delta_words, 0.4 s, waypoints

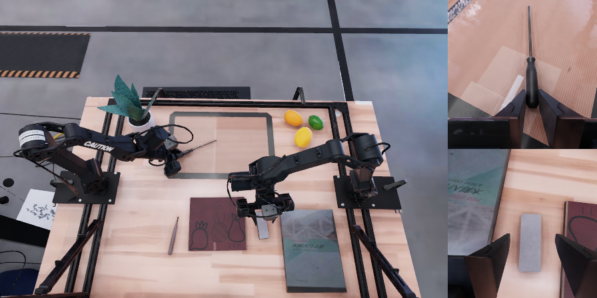R 138 936 187, 7 84 -54, -99 0 -13, 50. L -165 981 448, 59 76 27, 42 0 -91, 14. Camera 1001, 0 90 43, 100 -1 0

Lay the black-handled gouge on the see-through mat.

R down 26 cw 1 open 1 L right 0 tipaway 0 open 16
